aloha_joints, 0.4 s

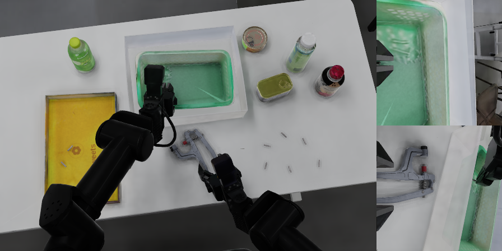R joints 0 -26 41 -102 -33 29 -24, 404 -60 41, 71 29 -64, 38 -93 0, 52. L joints -46 10 -60 -48 65 22 21, 627 53 62, 68 -20 -70, -18 -98 10, 7. Camera 144 24 1368, 27 -2 -96, -7 -100 0
[-0.805, 0.169, -1.044, -0.841, 1.128, 0.383, 0.362, 0.06, -0.005, -0.457, 0.713, -1.776, -0.582, 0.504, -0.412, 0.49]

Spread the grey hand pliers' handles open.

[-0.802, 0.292, -1.025, -1.092, 1.199, 0.532, 0.466, 0.25, -0.005, -0.457, 0.713, -1.776, -0.582, 0.504, -0.412, 0.01]
